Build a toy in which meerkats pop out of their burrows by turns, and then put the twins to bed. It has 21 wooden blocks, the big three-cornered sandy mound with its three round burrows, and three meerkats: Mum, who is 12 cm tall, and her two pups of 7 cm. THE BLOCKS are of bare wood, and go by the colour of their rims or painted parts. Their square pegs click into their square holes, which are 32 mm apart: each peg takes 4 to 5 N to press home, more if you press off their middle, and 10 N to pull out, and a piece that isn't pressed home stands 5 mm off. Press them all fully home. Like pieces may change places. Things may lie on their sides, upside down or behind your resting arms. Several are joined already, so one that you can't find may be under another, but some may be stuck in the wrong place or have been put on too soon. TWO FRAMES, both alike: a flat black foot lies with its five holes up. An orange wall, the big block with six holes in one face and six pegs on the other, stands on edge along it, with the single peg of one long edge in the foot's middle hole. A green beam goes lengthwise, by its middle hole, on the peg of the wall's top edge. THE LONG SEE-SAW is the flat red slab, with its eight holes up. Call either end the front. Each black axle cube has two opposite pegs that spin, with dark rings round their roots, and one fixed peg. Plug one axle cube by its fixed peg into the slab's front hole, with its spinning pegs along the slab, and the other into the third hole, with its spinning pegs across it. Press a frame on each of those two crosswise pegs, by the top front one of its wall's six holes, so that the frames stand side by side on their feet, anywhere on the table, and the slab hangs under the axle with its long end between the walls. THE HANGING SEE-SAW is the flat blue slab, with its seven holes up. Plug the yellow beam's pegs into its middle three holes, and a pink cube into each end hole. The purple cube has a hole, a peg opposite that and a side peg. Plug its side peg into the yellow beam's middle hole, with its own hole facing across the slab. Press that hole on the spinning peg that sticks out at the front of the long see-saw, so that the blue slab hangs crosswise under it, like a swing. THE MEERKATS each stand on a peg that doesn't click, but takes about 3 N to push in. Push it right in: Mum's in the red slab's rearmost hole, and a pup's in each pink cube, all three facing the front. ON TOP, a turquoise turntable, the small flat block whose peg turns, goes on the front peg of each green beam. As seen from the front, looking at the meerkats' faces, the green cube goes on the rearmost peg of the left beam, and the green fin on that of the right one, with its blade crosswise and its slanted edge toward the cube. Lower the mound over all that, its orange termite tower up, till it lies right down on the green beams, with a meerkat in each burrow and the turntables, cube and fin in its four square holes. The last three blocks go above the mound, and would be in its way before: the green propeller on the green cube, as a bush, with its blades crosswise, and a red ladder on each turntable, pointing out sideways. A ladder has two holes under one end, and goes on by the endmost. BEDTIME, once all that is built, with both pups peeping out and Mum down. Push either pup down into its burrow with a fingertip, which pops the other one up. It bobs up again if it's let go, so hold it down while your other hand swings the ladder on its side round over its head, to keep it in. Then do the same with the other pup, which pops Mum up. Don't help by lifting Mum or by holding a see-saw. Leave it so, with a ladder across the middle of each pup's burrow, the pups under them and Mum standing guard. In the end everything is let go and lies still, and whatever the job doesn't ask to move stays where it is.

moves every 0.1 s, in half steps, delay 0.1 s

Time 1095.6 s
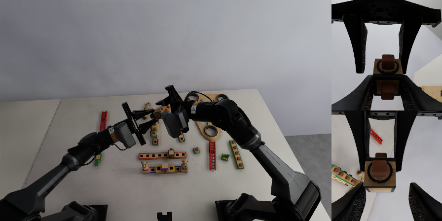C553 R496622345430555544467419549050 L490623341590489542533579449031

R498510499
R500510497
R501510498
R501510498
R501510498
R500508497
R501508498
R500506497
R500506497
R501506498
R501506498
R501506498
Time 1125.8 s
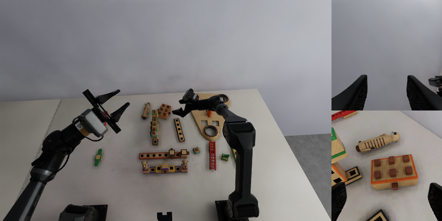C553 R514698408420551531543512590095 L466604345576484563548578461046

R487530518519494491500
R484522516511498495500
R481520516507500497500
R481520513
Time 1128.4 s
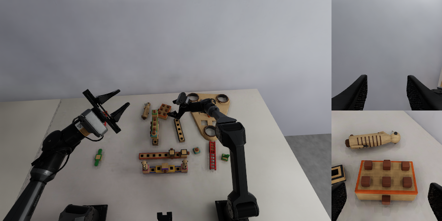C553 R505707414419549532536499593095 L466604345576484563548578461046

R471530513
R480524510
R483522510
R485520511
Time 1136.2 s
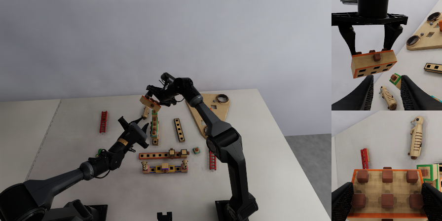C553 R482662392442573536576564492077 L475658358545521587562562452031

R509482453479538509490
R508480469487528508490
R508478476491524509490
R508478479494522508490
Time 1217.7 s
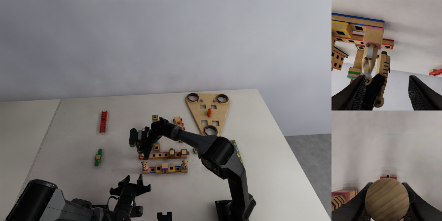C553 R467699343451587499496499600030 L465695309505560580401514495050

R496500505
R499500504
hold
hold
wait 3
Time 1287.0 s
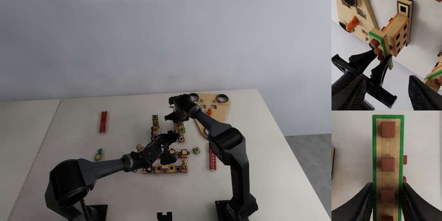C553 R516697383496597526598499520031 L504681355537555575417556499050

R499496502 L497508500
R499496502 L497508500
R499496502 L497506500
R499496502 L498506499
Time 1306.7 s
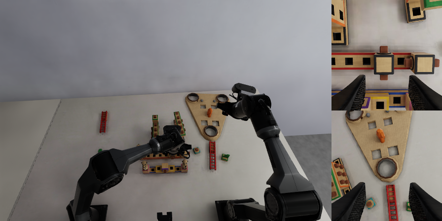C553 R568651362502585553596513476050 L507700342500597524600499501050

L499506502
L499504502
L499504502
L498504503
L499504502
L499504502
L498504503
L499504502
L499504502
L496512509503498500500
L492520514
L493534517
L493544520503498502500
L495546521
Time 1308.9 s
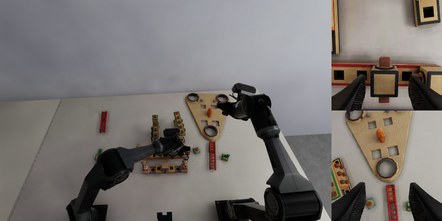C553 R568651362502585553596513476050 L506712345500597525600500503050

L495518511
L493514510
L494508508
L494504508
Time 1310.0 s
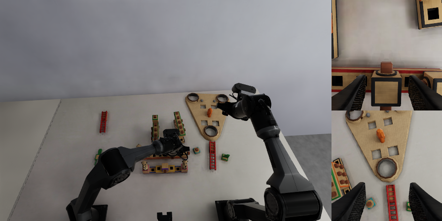C553 R568651362502585553596513476050 L506714346499597525600500503050

hold
hold
hold
L500500500500500500460
L500500500500500500460
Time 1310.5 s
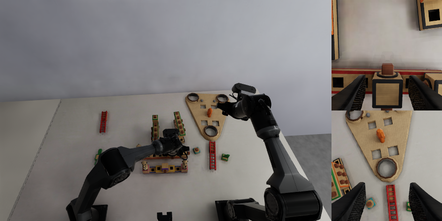C553 R568651362502585553596513476050 L506714347499597526600500503042

L500500500500500500466
L500500500500500500471
L500500500500500500471
L500500500500500500471
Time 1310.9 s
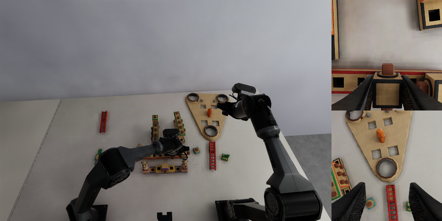C553 R568651362502585553596513476050 L506714347499597526600500503031

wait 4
L500490500
L500480500
L500456497500500497490
L501430498
L503398490496498485490
L505372479491496474490
L503356475492504467490
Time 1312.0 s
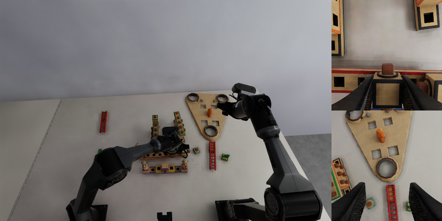C553 R568651362502585553596513476050 L506707346502597524600496505031

L497352473493512465490
L487364481500528473490
L478376486505538479490
L474398496514546488490
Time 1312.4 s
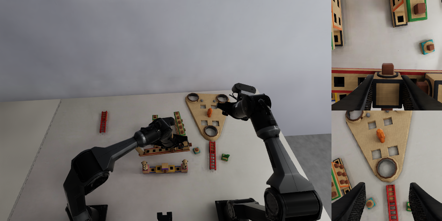C553 R568651362502585553596513476050 L506688344519596521598480501031

L472416502518546496490
L474426506523548499490
L471430506523548502490
L469430505526546501490
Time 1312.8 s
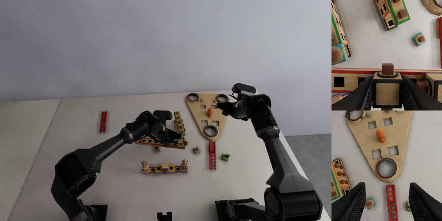C553 R568651362502585553596513476050 L500675345527594522594479473031

L469428505526546501490
L470428503528546503490
L472426505528546503490
L469432505528546505490
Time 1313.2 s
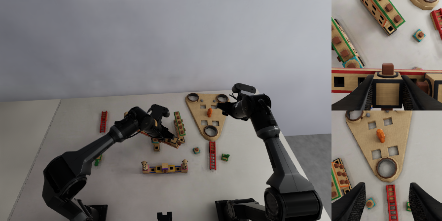C553 R568651362502585553596513476050 L495668347530592526586485451031

L467436505528546505490
L460454511526546509490
L453472513523546512490
L448500517518544513490
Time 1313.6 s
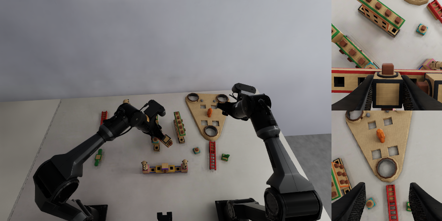C553 R568651362502585553596513476050 L488662349532590529570498429031

L446518520514540515490
L456518520512532511490
L460522521510528507490
L461528524508526506490
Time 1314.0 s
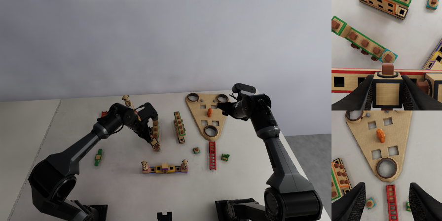C553 R568651362502585553596513476050 L479668351528593525555505417031

L458538524504526508490
L473524520505520504490
L474528516503520502490
L467532515503520502490
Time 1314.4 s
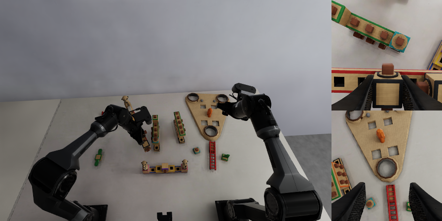C553 R568651362502585553596513476050 L470677354525595520543507410031

L458542517502522504490
L471528513503518502490
L470528511503518502490
L464532509502520501490
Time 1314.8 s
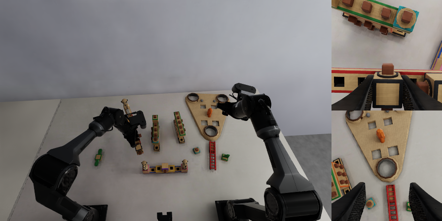C553 R568651362502585553596513476050 L462685354523596514534506406031

L457542508502522501490
L450548504500524500490
L451548499500524500490
L451548497498524499490
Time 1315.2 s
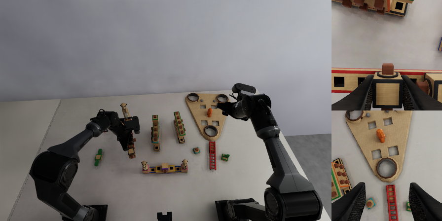C553 R568651362502585553596513476050 L454694353522597508522503403031

L470528501501518498490
L472530497502516497490
L472534497504516495490
L472538495502518494490
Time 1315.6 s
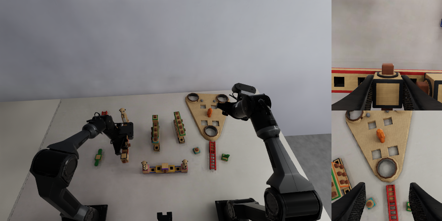C553 R568651362502585553596513476050 L446702351522598502512500401031

L475532497501514496490
L488526503502508497490
L499522509505504496490
L506518512507502497490
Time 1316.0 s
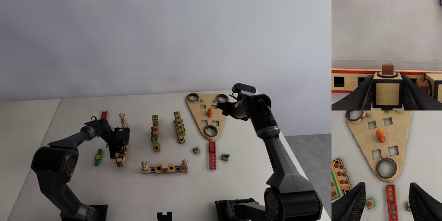C553 R568651362502585553596513476050 L441709349523597498505497400031

L507514510507500497490
L507506510505500496490
L509504511505500496490
L509506511505500496490
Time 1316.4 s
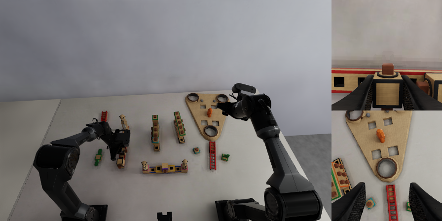C553 R568651362502585553596513476050 L441712349523597499505498400031

L509504509
L507506507
L510508507
L510506507
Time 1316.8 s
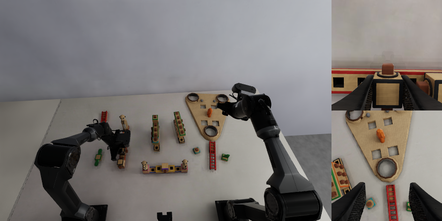C553 R568651362502585553596513476050 L441714349523597500505499400031

L508504506
L506502505
L508502503
L508502503
L508502503
L508502503
L508502503
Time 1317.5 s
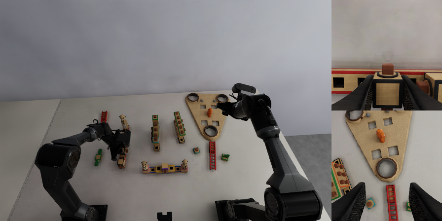C553 R568651362502585553596513476050 L441714350523597501505500400031

L505502504
L505502504
L505502504
L503502502
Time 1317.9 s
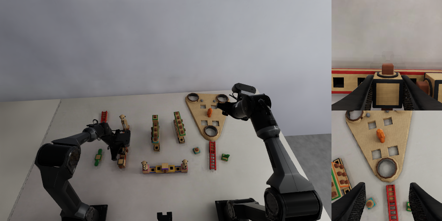C553 R568651362502585553596513476050 L441714350524597501505500400031

L503502502
L503502502
L503502502
L503502502
L503502502
L503502502
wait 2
R485506507497490500500 L503502502501500498520
R471512513497482500500 L503502502500500500520
R445520522497470500500 L502502501500500500516
R426526531496460502500 L499496494
R414528534496456502500 L497494493
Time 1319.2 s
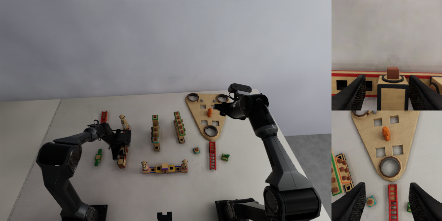C553 R564652363497585552598512485050 L442715351524597503506502400049

R409528533499454502500 L499494492
R433520525499466502500 L499494492
R433520521500466503500 L499494492
R426522521500464503500 L499494492
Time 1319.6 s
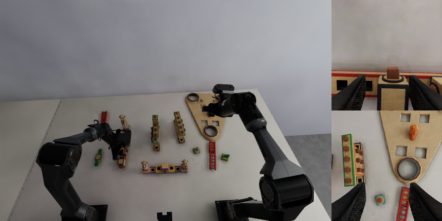C553 R553656367486586549599513505050 L442715351524597503506502400049

R436518518500470503500 L499494492
R430520516500468503500 L497486493
R422522516502464504500 L495478494
R432518515503470502500 L494476495
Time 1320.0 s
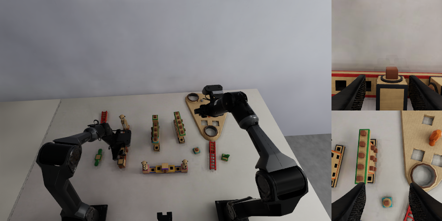C553 R544660369478586545597513522050 L442715351524597502506501400049

R429520513502468504500 L490462500
R422522513502464504500 L487452501
R431520510502468504500 L486454502
R427522506502468504500 L478442504504498501500
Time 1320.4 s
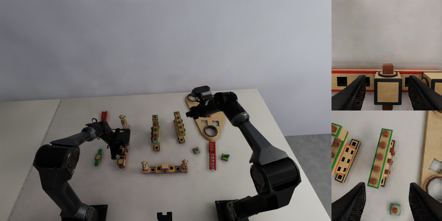C553 R532664370468586540590514542050 L442711350525597501505500400050

R420524504504466505500 L471428506507496500500
R428520505504470505500 L472430505509496501500
R429520503504470505500 L466426503512494501500
R430520501504470505500 L459422502515492503500
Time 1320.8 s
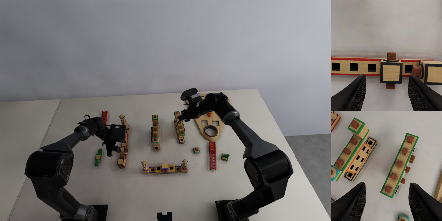C553 R521668370460585535581515557050 L438702351525597505506504400050

R426522501505470506500 L452416502516490504500
R421524497505468506500 L450414498519488504500
R420524494505468506500 L449414493519486504500
R420524494506468505500 L450416491519486504500
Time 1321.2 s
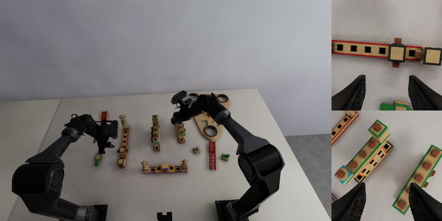C553 R510672370452583529569515570050 L432690351523596515511513402050

R418528490507468507500 L449416485518486506500
R417528489507468507500 L448416483520484507500
R422528488507470507500 L452422481520486507500
R420530484507470507500 L460434481517488507500
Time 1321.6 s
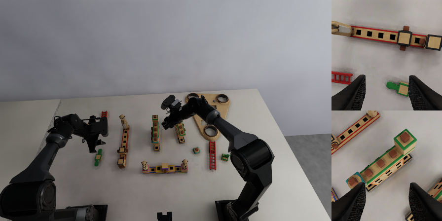C553 R500676368446581523557514581050 L425679350520594526518522404050

R417530482507468507500 L465444480514488505500
R421528483507470507500 L470452481511490505500
R422530478509470509500 L478466486508492503500
R421534476510470507500 L486478492505496504500
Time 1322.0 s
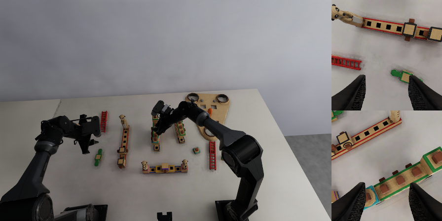C553 R486682365440578515540513591050 L419670346516593534523530407050

R423534474510470507500 L492486497
R422536471510470507500 L492488497
R422538468509470509500 L494488498
R425538468509472509500 L494488498
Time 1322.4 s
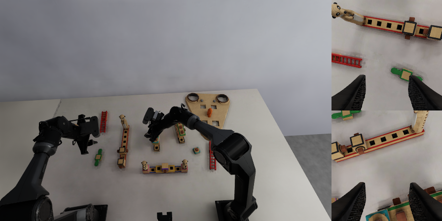C553 R475688360436576509523508597050 L419669346516592535523531408050

R426540466509472509500 L494488498
R427540465511474508500 L494488498
R433538467510476507500 L494488498
R441534470508480506500 L495490496
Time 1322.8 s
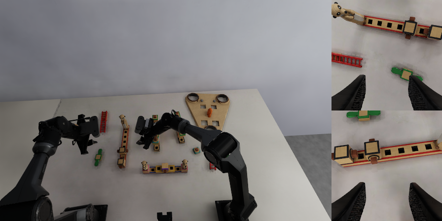C553 R464696355432573502507504600050 L419669346515592535523531408050

R451530475506484505500 L497492498
R460524481506488505500 L498496499
R467520484504490505500
R474516489502492504500
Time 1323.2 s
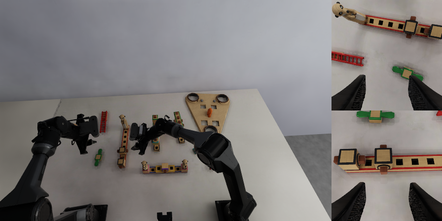C553 R457701351431572499498499600050 L418668346515592536523532408050

R477514494
R478512496
R478512496
R479514495
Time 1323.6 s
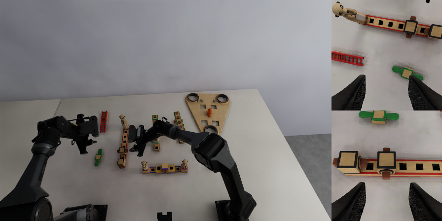C553 R454703350430572498495498600050 L418667346515592536523532408050

R481514496
R482512497
R487506498
R491502499
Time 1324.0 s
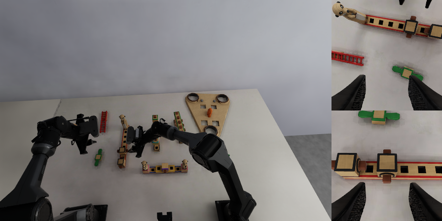C553 R452705349430572498495498600050 L418667346515592536523532408050

R492500497
R492502497
R492502497
R492502497
R494502498
R494502498
R494500498
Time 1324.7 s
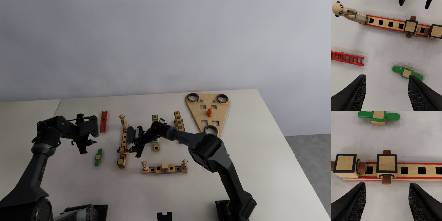C553 R452705349430572498495498600050 L418667346515592536523532408050

R494500498
R494500498
R495502496
R497502498
R497502498
R497502498
R497502498
R497502498
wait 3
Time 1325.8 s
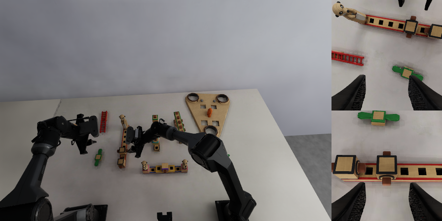C553 R451705350430571498496499600050 L418667346515592536523532408050

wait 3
R492506497
R485512497
R475522497
R468528499
